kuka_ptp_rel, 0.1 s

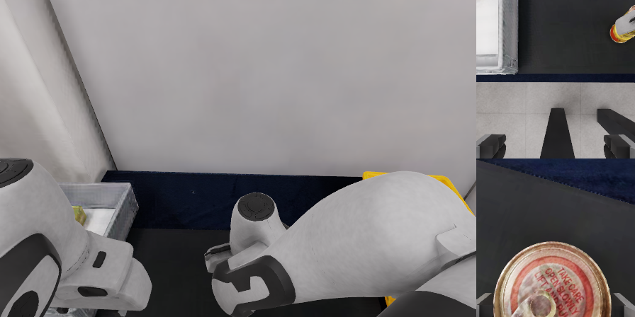R joints 19 30 6 -122 -10 162 60, 546 17 83, 17 8 -98, 33 -95 -2, 73. L joints 0 -38 0 -158 1 120 45, 331 251 308, 0 1 -100, 0 -100 -1, 78. Camera 149 10 762, 77 4 -64, 4 -100 -1

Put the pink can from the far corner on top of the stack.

R: PTP_REL {A1 -0.03, A2 -0.01, A3 0.02, A4 0.01, A5 0.04, A6 -0.31, A7 -0.04}
R: GRIP(78.0)
